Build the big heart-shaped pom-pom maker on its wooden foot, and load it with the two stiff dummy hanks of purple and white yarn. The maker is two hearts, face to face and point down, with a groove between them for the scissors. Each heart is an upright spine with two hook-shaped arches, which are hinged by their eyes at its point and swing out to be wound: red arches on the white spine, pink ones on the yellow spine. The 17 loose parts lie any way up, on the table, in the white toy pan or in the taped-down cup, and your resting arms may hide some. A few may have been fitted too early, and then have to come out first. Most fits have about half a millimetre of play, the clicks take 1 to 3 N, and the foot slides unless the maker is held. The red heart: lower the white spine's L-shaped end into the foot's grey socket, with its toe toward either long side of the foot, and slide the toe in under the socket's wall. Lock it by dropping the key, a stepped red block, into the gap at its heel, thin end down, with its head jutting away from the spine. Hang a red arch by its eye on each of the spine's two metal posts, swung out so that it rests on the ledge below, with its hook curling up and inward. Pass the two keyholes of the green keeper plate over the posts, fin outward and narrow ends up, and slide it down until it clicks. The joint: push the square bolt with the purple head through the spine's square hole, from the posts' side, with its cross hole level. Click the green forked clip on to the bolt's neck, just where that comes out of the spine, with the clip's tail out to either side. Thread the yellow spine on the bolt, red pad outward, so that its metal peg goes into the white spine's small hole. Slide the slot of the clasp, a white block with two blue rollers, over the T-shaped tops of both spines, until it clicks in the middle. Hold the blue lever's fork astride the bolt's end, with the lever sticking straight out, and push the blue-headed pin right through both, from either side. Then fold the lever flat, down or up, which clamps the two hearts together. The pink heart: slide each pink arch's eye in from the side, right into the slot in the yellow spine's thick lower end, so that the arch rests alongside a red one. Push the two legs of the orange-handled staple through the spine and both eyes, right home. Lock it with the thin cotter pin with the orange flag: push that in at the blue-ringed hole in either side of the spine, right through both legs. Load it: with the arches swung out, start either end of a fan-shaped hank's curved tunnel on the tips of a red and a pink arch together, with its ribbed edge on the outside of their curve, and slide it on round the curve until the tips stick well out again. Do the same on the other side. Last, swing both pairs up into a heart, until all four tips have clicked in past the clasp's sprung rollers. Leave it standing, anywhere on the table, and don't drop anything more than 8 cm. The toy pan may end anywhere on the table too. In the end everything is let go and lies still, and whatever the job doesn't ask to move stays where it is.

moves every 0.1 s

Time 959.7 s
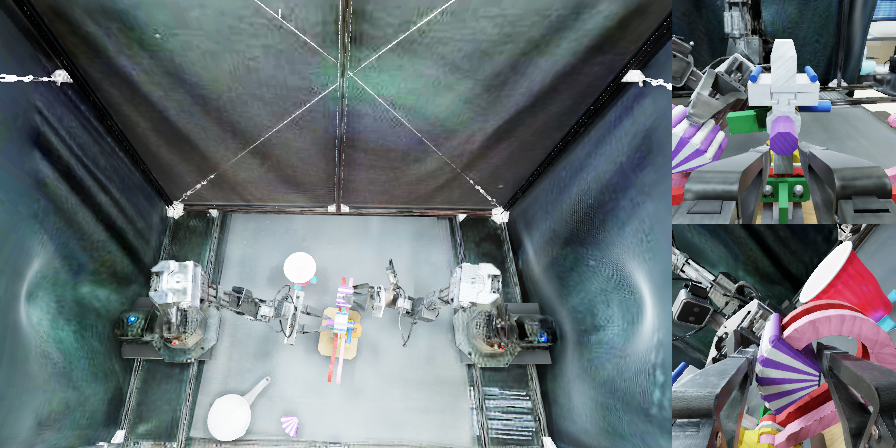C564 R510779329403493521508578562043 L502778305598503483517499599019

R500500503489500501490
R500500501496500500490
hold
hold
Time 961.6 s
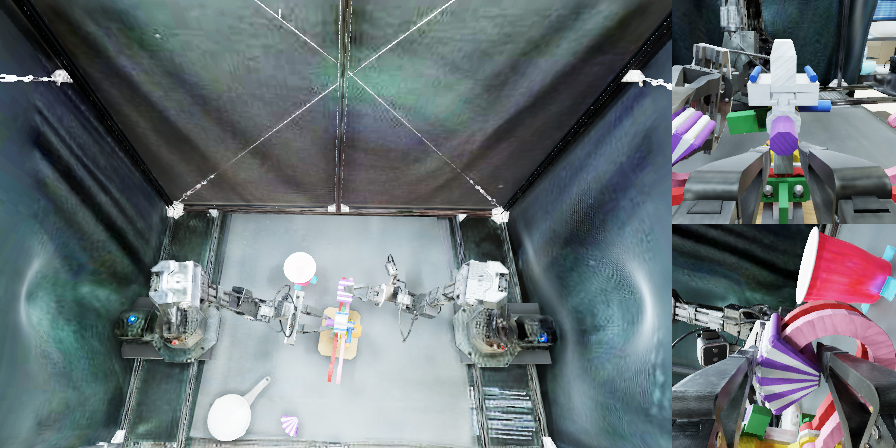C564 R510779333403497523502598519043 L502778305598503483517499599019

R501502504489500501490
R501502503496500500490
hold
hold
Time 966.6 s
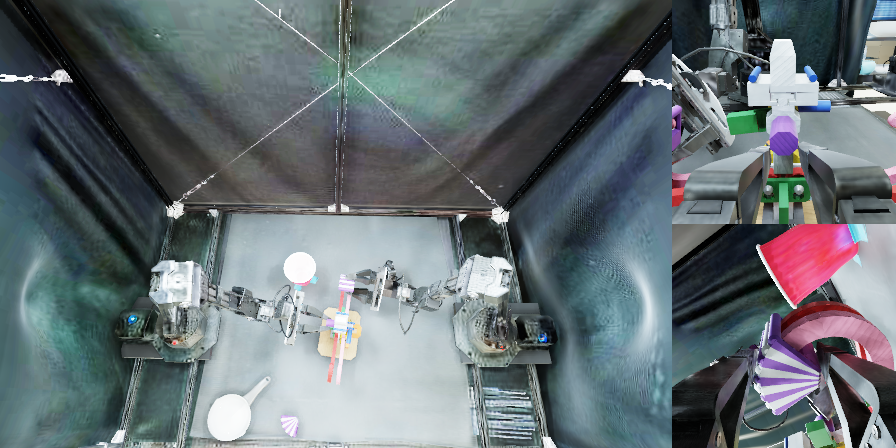C564 R511782338403504523491584447043 L502778304598503483517499598019

R500504503482500503490
R499504501482499502490
R499503500488500501490
R499501499495500501490
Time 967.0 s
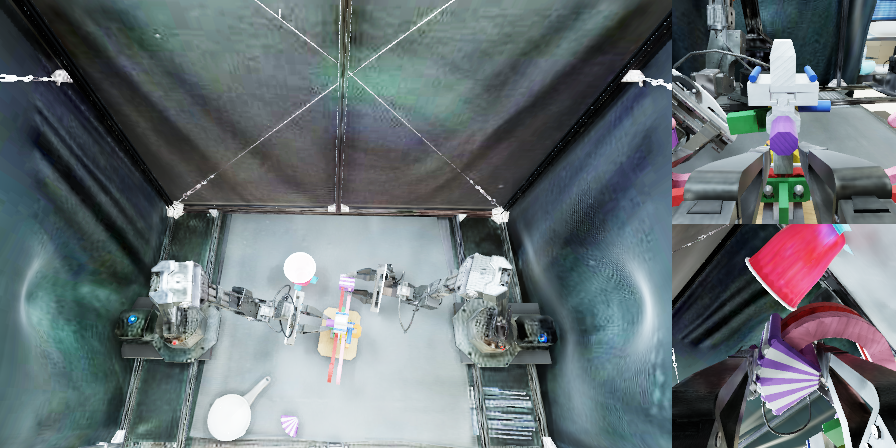C564 R511783339403506522490573432043 L502778304598503483517499598019

hold
R499501498
hold
hold
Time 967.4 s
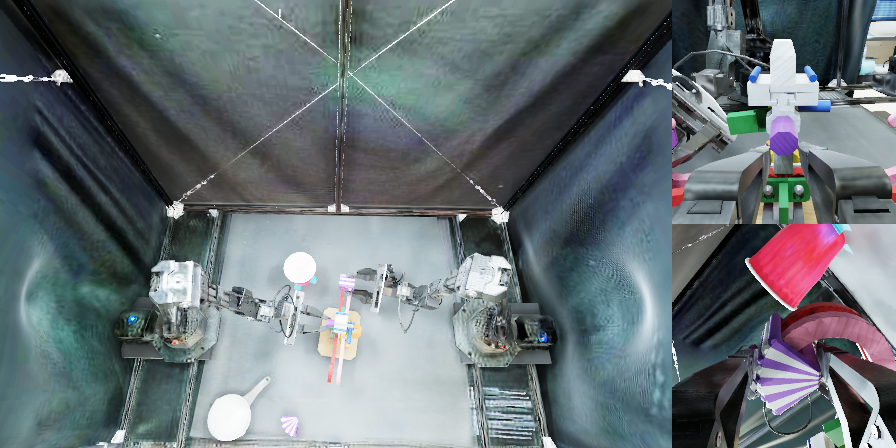C564 R511783339403506522489572432043 L502778304598503483517499598019

R499501498
hold
R499500498
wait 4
R497500497501499501490
R496501496501499502490
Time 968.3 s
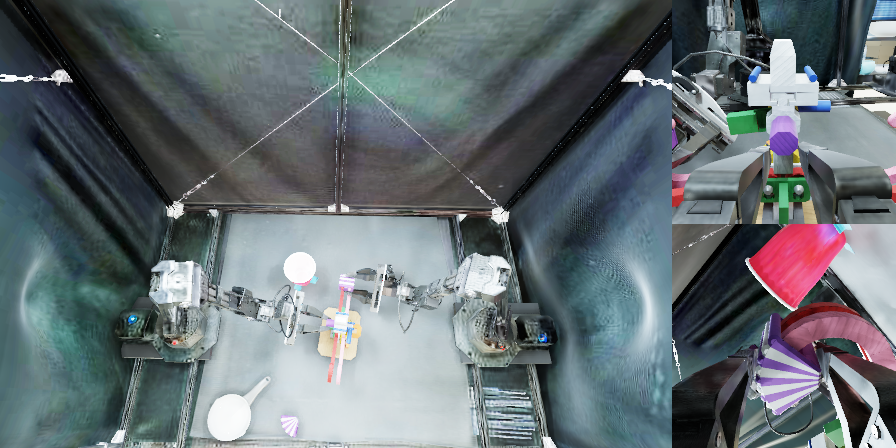C564 R511783339403506522489572432043 L502778304598503483517499598019

R497500496502499502519
R498500496501499501519
R499501496501498500516
hold
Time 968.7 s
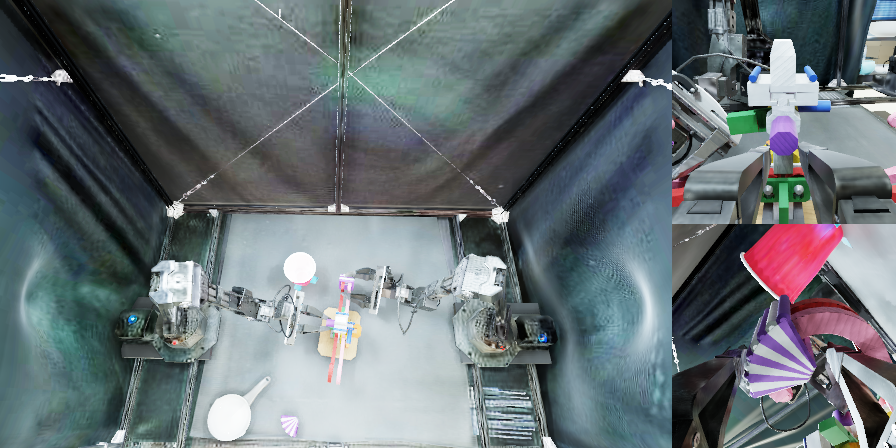C564 R510783337402504520489572432060 L502778304598503483517499598019

hold
R501499503
R501500503
R500499503
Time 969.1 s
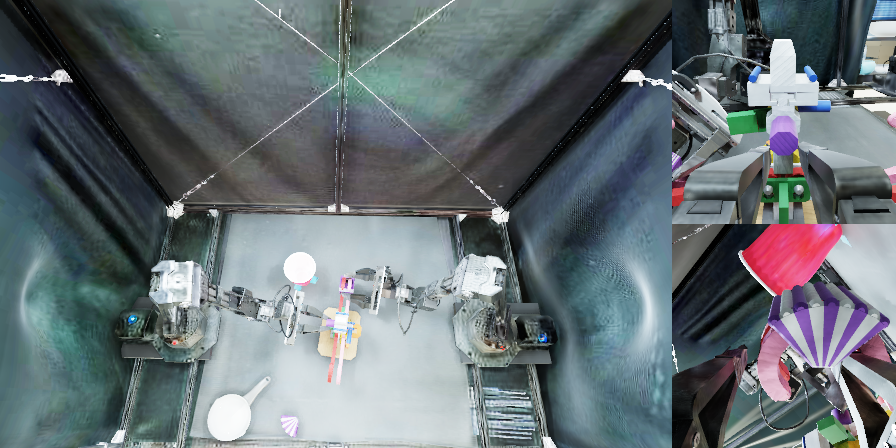C564 R510783337402504520489572432060 L502778304598503483517499598019

R500499503
R500499503
R501499503
R501499503
R501500503
R501500503
R501500503
R501500502
R500499503
R501499503
R501499503
R501500503
R508499502
R515498500
R518498500
R514497502
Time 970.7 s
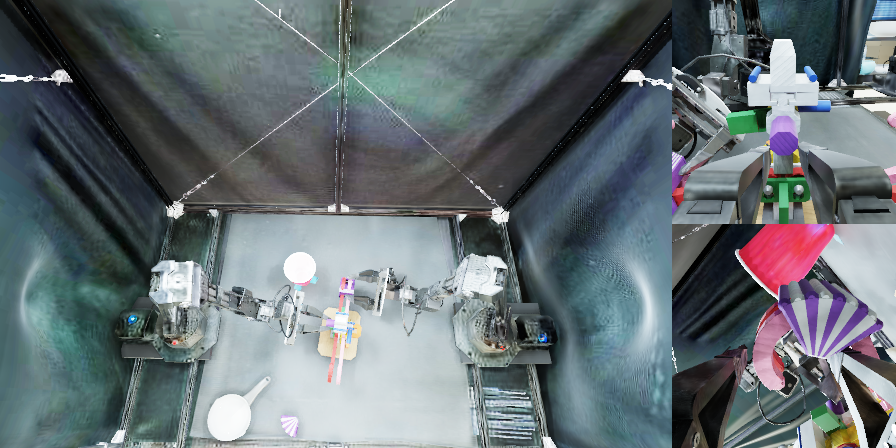C564 R513784335402504519490572431060 L502778304598503483517499598019

R512496503
R512496503
R513495502
R513496502
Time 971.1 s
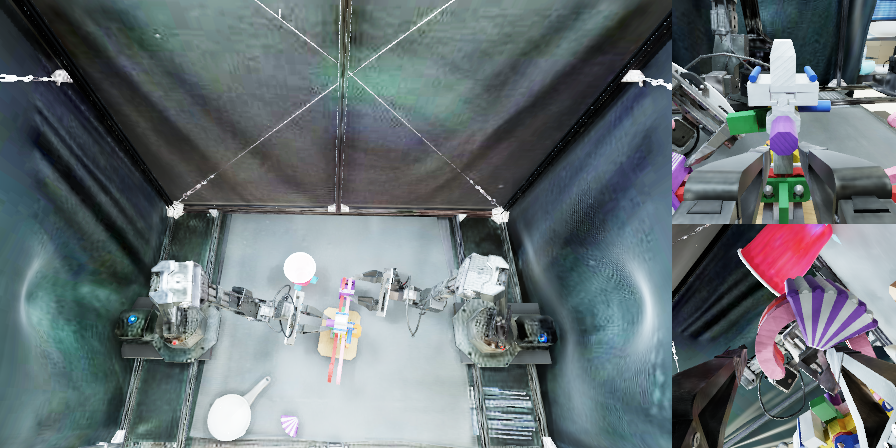C564 R516784335402504519490572431060 L502778304598503483517499598019

R512496502
R512496503
R510496503
R507497503
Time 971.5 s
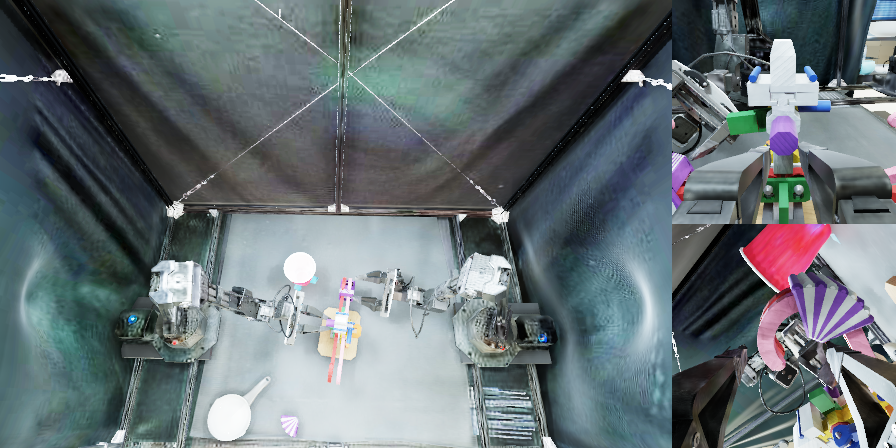C564 R518783334402504519490572431060 L502778304598503483517499598019

R505497503
R505496504
R505497504
R504496504
R504498504
R504497504
R504497504
R504497503
R504497504
R504497504
R504497504
R504497504
R504497504
R503497503
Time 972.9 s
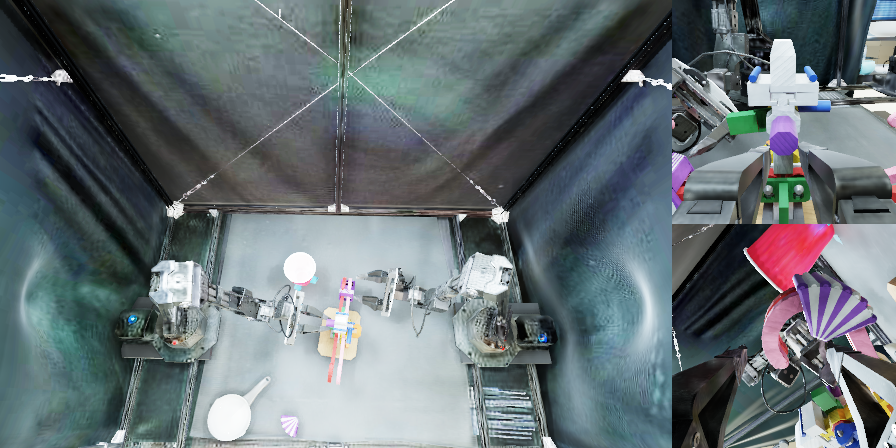C564 R519783335402504520489572432060 L502778304598503483517499598019

R502499501
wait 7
L499501500
L498502501
L498502501500500500517
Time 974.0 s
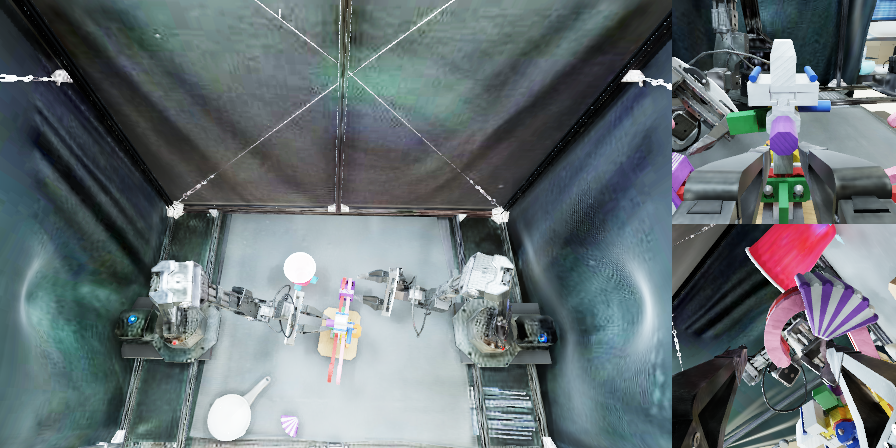C564 R520782335402504520489573432060 L502778304598503483518500598021

L498502500500500500517
L499501501500500500512
hold
L500498501
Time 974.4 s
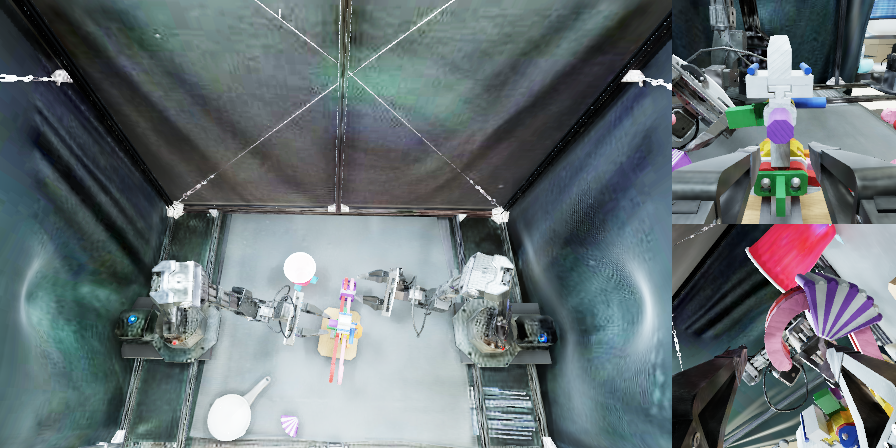C564 R520782335402504520489573432060 L501778304598504482518500598035

L500498501
L500498502
L500499502
L500499502
L500499502
L500498502
L500498502
L500498502
L500499502
L500498502
L500498502
L500498502
L500498502
L500498502
L500498502
L486498505
L471498507
L477496508
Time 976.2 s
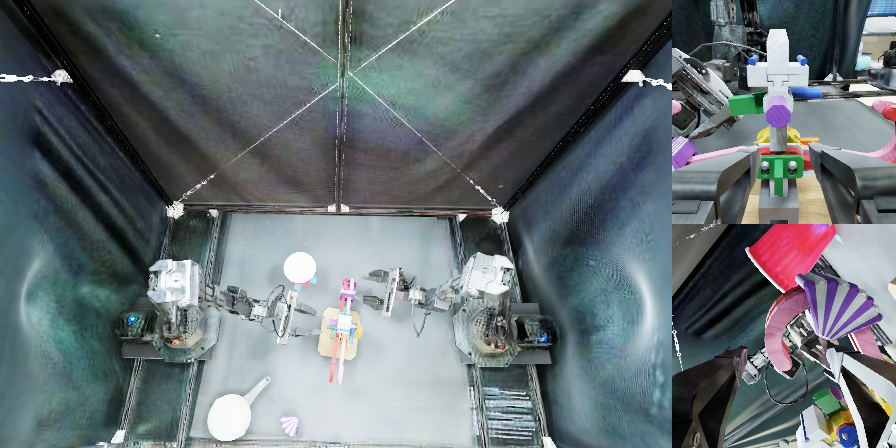C564 R520782335402504520489573432060 L496779305598505482518500598035

L479489499499502499526
L477487490498506501526
L480488478496511503514
L486492468495515505500
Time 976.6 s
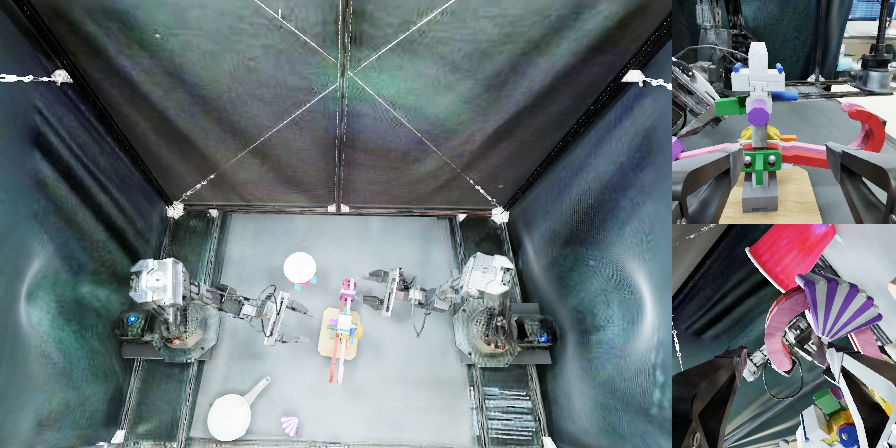C564 R520782335402504520489573432060 L489776301597506475525503597060

L492496474496511505500
L493499472498512506500
L491501464497515507500
L493500470498512505500
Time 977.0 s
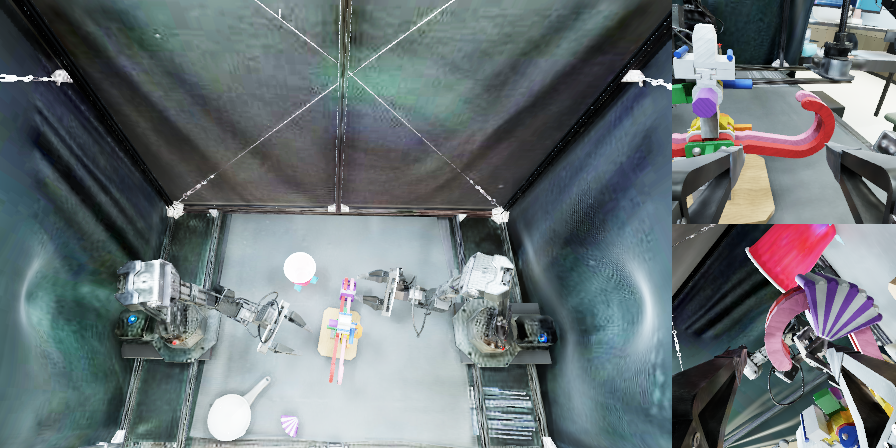C564 R520782335402504520489573432060 L485777290590514458540512591060

L492500470499512505500
L491501466500514507500
L493499473500512505500
L491501472501512506500
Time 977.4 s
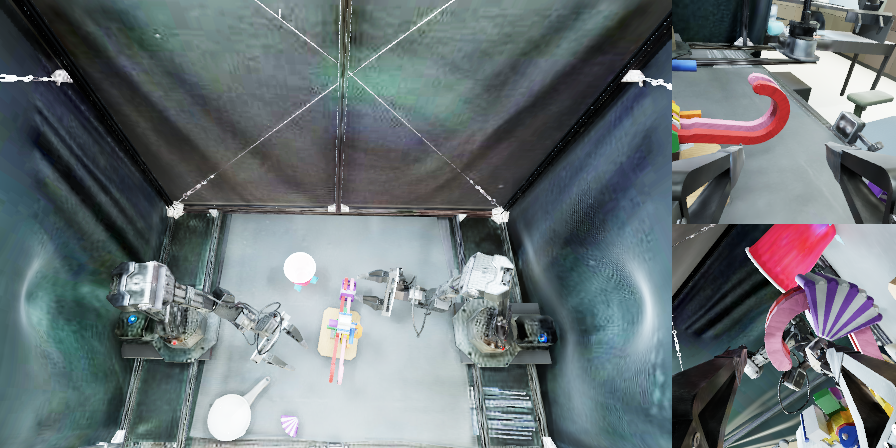C564 R520782335402504520489573432060 L481779280581522446552517584060

L488503469502514508500
L491501474502511505500
L489503474503511506500
L485506471504513508500
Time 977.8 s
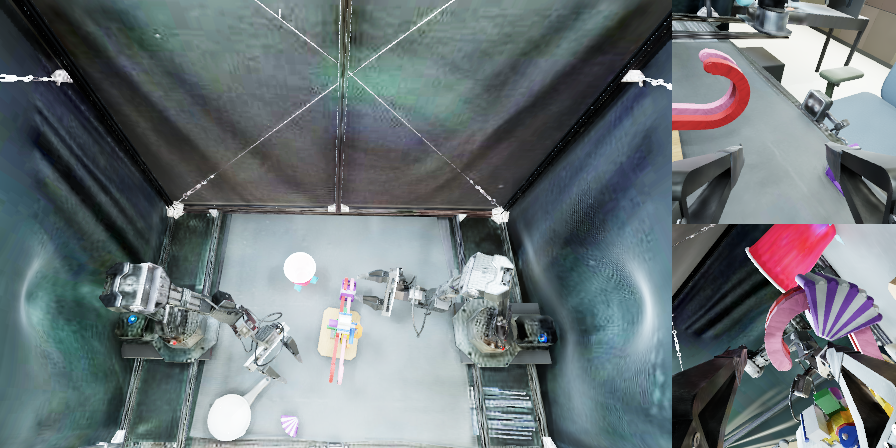C564 R520782335402504520489573432060 L476782271570531436561522576060

L490503477503510506500
L488505478506510506500
L485509477508512508500
L482511473511514509500
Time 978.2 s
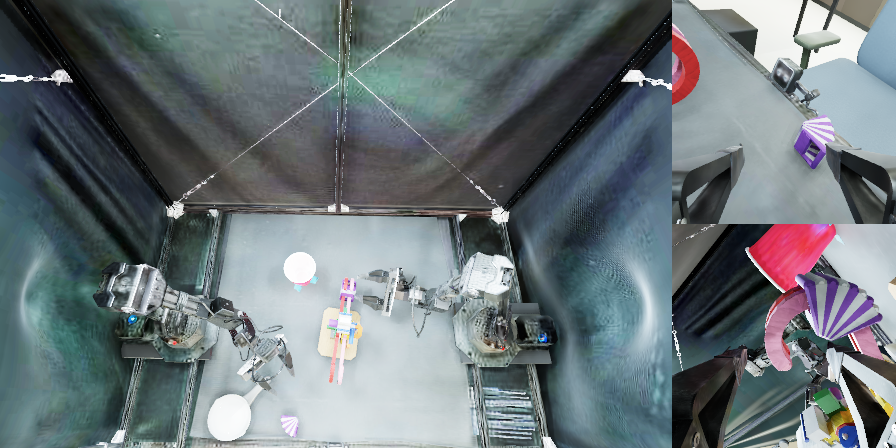C564 R520782335402504520489573432060 L470786263556544430568524569060

L482512474513513509500
L486512478516511506500
L489511481518511504500
L497508481519509499500
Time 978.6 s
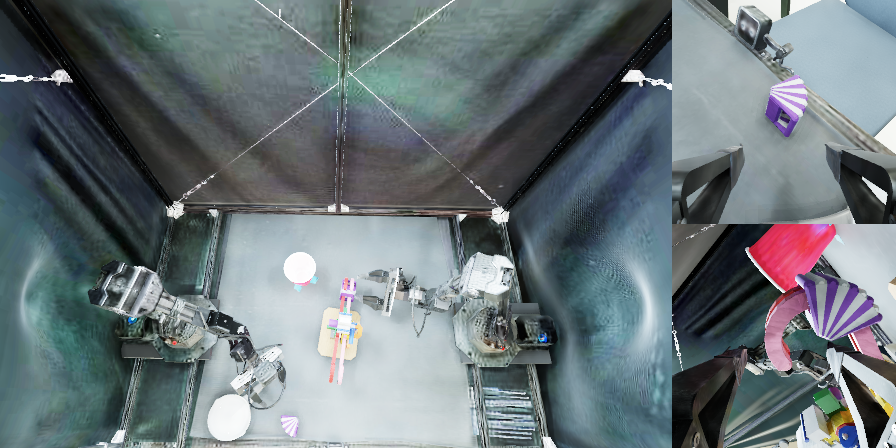C564 R520782335402504520489573432060 L464792257542561433574521564060

L504506481519507495500
L506501486513505495500
L509501489507503496500
L512504492504501497500
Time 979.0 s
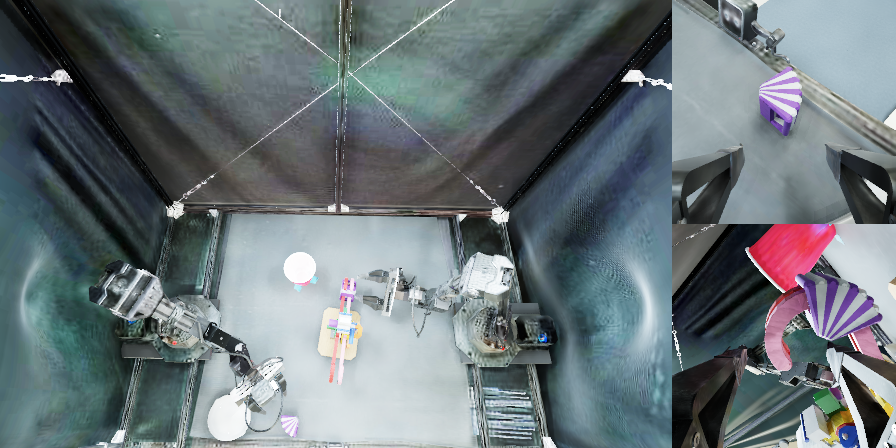C564 R520782335402504520489573432060 L464794252539571441579507561060

L512505492503500497500
L510503491503500497500
L509502492502500497500
L509502492502500498500
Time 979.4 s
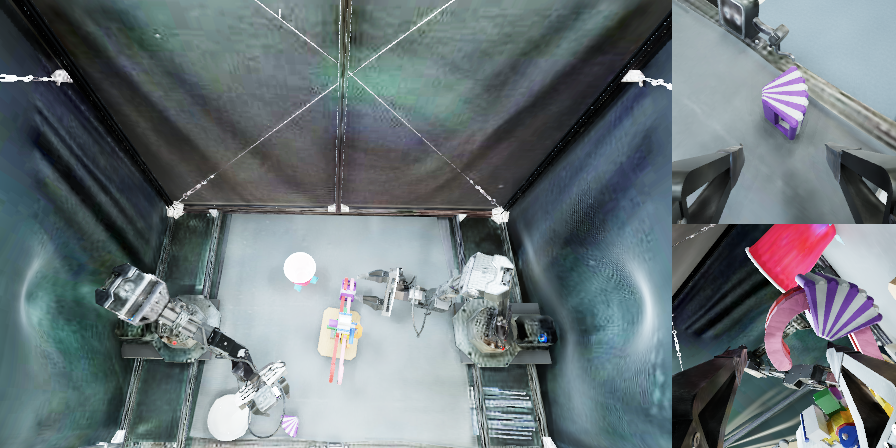C564 R520782335402504520489573432060 L466797251541573445579502561060

L509502492502500498500
L509501492
L507499494
L505497495
